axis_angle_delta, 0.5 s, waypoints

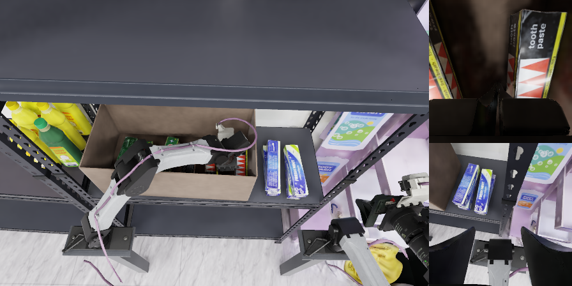R 44 -391 301, 91 14 -40, 16 -99 0, 68. L 272 -47 23, 45 -20 -87, -2 -98 22, 0. Camera -199 16 948, 53 0 -85, 1 -100 1

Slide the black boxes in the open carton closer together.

right position: -0.7 3.9 0.7; rotation: 0.04 0.07 1.00 39.8; gripper: 6.8
left position: 1.4 9.9 2.1; rotation: 0.97 -0.23 0.02 15.1; gripper: 0.0
